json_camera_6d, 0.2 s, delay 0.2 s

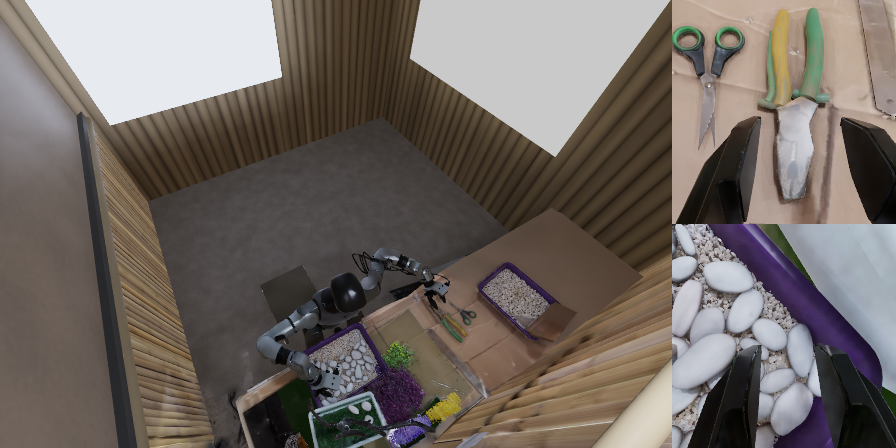R -16 645 1203, 53 68 51, -27 70 -66, 28. L 475 367 1422, 48 87 9, -80 47 -37, 46. Camera 1433, 0 -60 -80
{"right": {"position": [-0.016, 0.645, 1.203], "rotation": [0.807, -0.213, -0.551, -0.269, 0.698, -0.663], "gripper": 0.028}, "left": {"position": [0.475, 0.367, 1.422], "rotation": [0.370, -0.105, -0.923, -0.798, 0.473, -0.374], "gripper": 0.046}}

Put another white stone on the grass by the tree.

{"right": {"position": [-0.032, 0.665, 1.214], "rotation": [0.834, -0.189, -0.519, -0.269, 0.681, -0.681], "gripper": 0.027}, "left": {"position": [0.475, 0.367, 1.422], "rotation": [0.368, -0.106, -0.924, -0.799, 0.473, -0.372], "gripper": 0.046}}
